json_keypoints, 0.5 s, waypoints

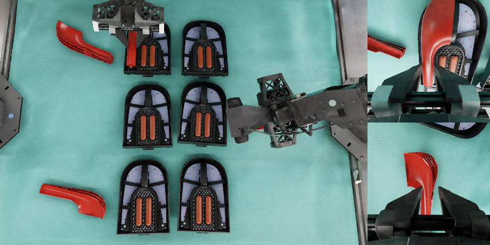R 9 -208 57, 25 6 -97, 94 22 26, 26. L 173 107 76, -17 7 -98, 2 -100 -7, 19. Camera -192 -10 791, 23 -1 -97, 1 -100 1
{"right": {"points": [-20.5, -216.2, 172.9, -12.2, -213.5, 51.0, 31.1, -203.4, 62.9]}, "left": {"points": [193.5, 98.5, 193.9, 173.0, 87.5, 74.6, 172.4, 126.2, 77.4]}}

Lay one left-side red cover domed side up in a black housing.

{"right": {"points": [-16.3, -215.2, 162.2, -7.6, -212.2, 40.5, 34.7, -202.5, 52.0]}, "left": {"points": [184.1, 99.4, 184.5, 162.6, 100.1, 66.1, 162.6, 120.0, 67.9]}}
